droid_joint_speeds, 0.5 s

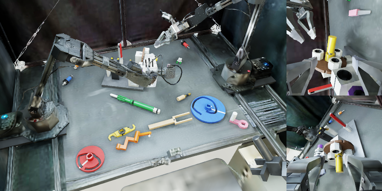R joints -58 1 43 92 52 -74, 219 -119 146, -5 91 -41, 60 -30 -74, 37. L joints -8 31 4 80 62 -36, 119 -59 114, 82 -41 -39, -41 6 -91, 60. Camera -712 228 864, 64 -19 -74, -29 -96 0

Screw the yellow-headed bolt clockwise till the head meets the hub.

[0.19, -0.23, 0.04, -0.31, -0.45, 0.16, 0.41, -0.23, -0.14, 0.23, -0.15, 0.08, -0.57, 0.01]
